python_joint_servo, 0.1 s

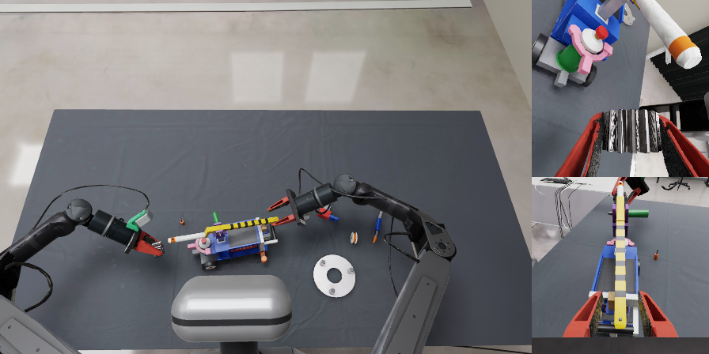R joints 27 140 -87 50 -51 102, 435 -80 207, -22 86 -45, 97 25 1, 41. L joints -25 121 -83 -53 68 38, 348 253 187, -31 -82 -48, -66 -18 73, 42. Camera 65 -30 1208, 45 -3 -89, -3 -100 2
right.servo_j([0.475, 2.436, -1.515, 0.867, -0.894, 1.782])
right.gripper.move(0.041)
left.servo_j([-0.429, 2.108, -1.442, -0.929, 1.189, 0.665])
left.gripper.move(0.042)

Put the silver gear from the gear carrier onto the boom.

right.servo_j([0.468, 2.451, -1.513, 0.858, -0.882, 1.779])
right.gripper.move(0.040)
left.gripper.move(0.000)
